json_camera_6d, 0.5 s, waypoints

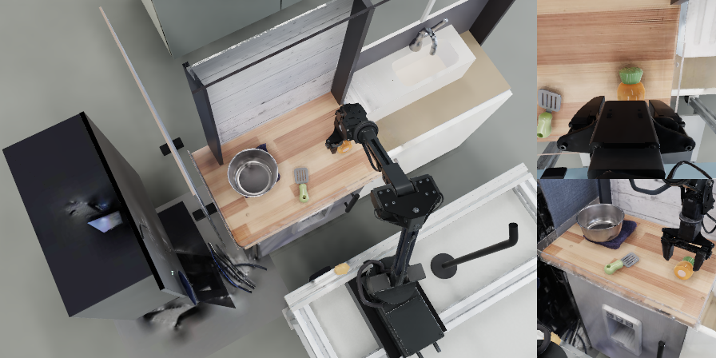R 176 -84 1169, 2 31 95, 90 -41 11, 50. Camera 1152, 0 -28 -96
{"arm": {"position": [0.176, -0.084, 1.169], "rotation": [-0.428, -0.857, 0.287, 0.904, -0.414, 0.111], "gripper": 0.050}}

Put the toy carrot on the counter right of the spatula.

{"arm": {"position": [0.173, -0.104, 1.114], "rotation": [-0.418, -0.869, 0.263, 0.908, -0.406, 0.101], "gripper": 0.051}}
